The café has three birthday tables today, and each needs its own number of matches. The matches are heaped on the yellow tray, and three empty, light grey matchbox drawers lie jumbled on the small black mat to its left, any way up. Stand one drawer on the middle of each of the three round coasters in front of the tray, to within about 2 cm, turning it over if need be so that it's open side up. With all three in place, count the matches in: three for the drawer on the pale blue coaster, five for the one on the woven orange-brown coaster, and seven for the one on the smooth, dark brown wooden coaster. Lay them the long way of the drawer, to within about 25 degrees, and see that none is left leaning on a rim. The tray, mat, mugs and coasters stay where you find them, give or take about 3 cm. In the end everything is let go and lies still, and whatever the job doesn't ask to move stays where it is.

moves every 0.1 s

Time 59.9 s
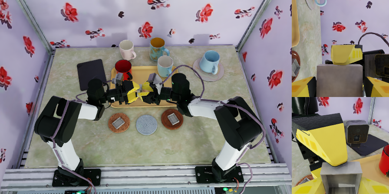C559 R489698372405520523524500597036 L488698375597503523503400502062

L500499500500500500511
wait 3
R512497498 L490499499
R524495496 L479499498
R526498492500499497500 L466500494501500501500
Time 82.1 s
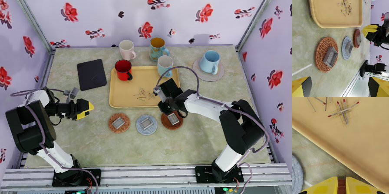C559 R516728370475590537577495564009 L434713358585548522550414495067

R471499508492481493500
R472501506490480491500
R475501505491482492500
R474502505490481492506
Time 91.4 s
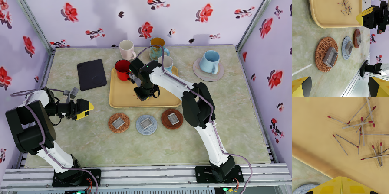C559 R493728381489599504582507557000 L434713358585548522550414495067

R507502511500531500500
R507502512500531500500
R506503512500531500500
R506503512500531499500
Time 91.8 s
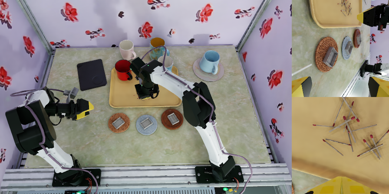C559 R493727383489599506595509531000 L434713358585548522550414495067

R506503512500530499500
R507505512500530499500
R509508510499531498500
R510509510498531497500
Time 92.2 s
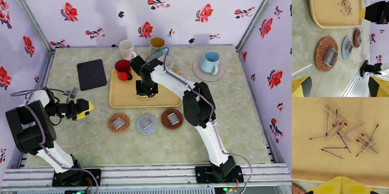C559 R493726385488599509599511507000 L434713358585548522550414495067

R510509509498531497500
R510509508498531497500
R512509507497531497500
R511509508497531497515
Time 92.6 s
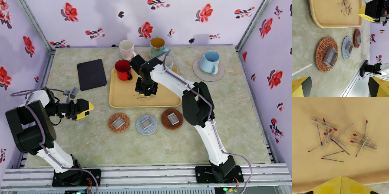C559 R494726387489599510596513475001 L434713358585548522550414495067

R512509508497531497515
R512509507497530496512
R513509505497530496500
R512513504497524495500
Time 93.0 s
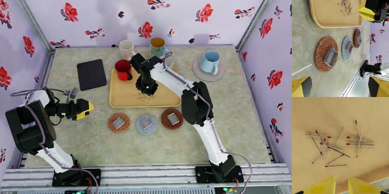C559 R495726389490599511585514450014 L434713358585548522550414495067

R513517502496518494500
R512519502496512494500
R512520502496509493500
R512518502497508493500
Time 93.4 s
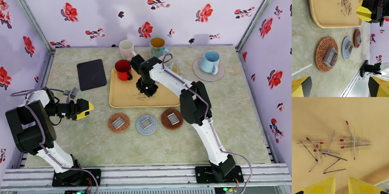C559 R495729389492599509579511440014 L434713358585548522550414495067

R511518502497507493500
R511515501497506494500
R511513501498504494500
R511510501498503494500
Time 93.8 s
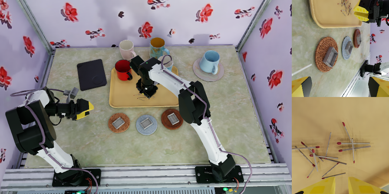C559 R496731390494600507576510436014 L434713358585548522550414495067

R511509501498502495500
R511509501498501494500
R511510501499501495500
R509508501499501495500
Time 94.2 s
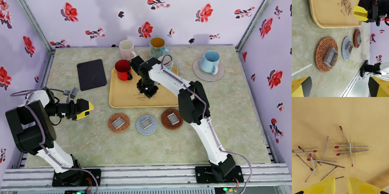C559 R497732390495600507576508435014 L434713358585548522550414495067

R507506500499500496500
R504505499
R502502499
R500498500
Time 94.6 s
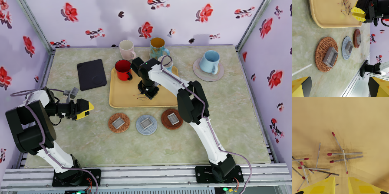C559 R499735390499600506576504435014 L434713358585548522550414495067

R499496501
R499496501
R498497501
R498497501
R499497500
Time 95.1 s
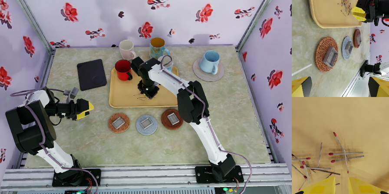C559 R498734390499600506575505435014 L434713358585548522550414495067

hold
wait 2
R499499499500492500500
R498498499501484500500
R497498499501477500500
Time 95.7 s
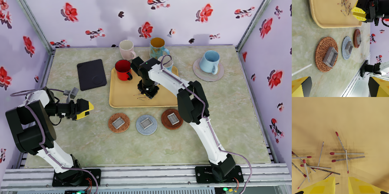C559 R498734390499600506578504438014 L434713358585548522550414495067

R496498499501473500500
R496497499501471500500
R495497499502471500500
R495497500502470501500
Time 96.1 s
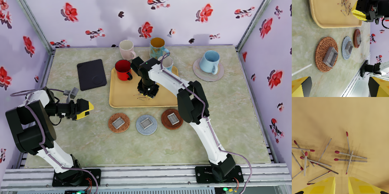C559 R498734390499600505592503461014 L434713358585548522550414495067

R495496500502470501500
R495495502503470502500
R494494502503470502500
R494493503503470503500
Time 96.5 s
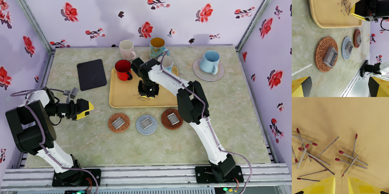C559 R498735389500600504599501484014 L434713358585548522550414495067

R493490504504469504500
R492490504504469504500
R492489503504470504500
R491486504504470505500
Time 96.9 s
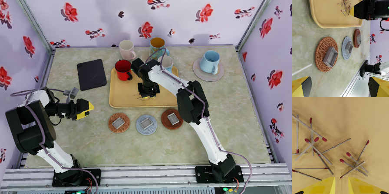C559 R498736389500600504599499515014 L434713358585548522550414495067

R491486504504470505500
R491485504504470505500
R491485504504470506500
R491488503503472505500
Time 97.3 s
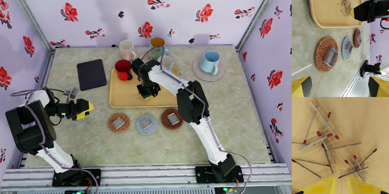C559 R498736388500600504592498538014 L434713358585548522550414495067

R491491503502475505500
R491492503502480505500
R491492503502486506500
R491492504502491507500
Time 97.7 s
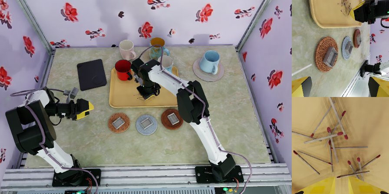C559 R498736388501600503582498557014 L434713358585548522550414495067

R491492503502495507500
R491492503502497507500
R491492503501498506500
R491492502501498506500
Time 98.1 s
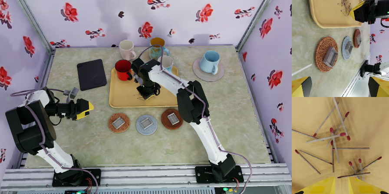C559 R498736388500600503581499558014 L434713358585548522550414495067

R492492502502499506500
R494492503502499505500
R496493502502500503500
R498495502
